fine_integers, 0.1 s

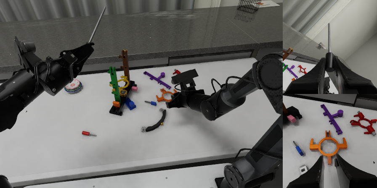R 331 -192 63, 75 25 -61, 33 -95 2, 16. L 234 73 345, 77 -63 11, -50 -49 71, 15. Camera -172 -31 582, 72 -4 -70, -9 -99 -4
33092,-19176,6257,-26703,-4580,-13116,1644,23368,7271,34533,16059,955,13305,1461

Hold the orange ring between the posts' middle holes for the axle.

32389,-19740,4643,-27078,-4437,-12483,1608,23382,7281,34522,16064,955,13310,0
